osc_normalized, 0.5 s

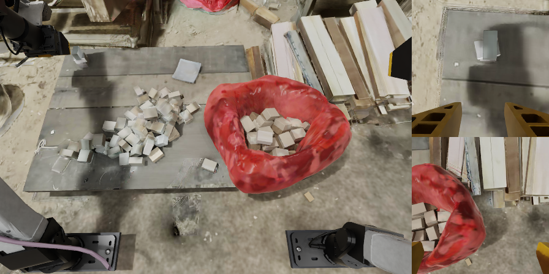R 276 -352 307, 49 1 -87, 1 -100 -1, 94. L 509 413 119, 43 5 -90, 11 -99 0, 35. Camera 52 0 548, 40 -1 -91, -1 -100 1

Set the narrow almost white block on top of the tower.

[0.000, 0.000, 0.000, 0.000, 0.000, 0.000, -1.00, -0.157, -0.003, 0.057, -0.002, 0.025, -0.001, 0.27]
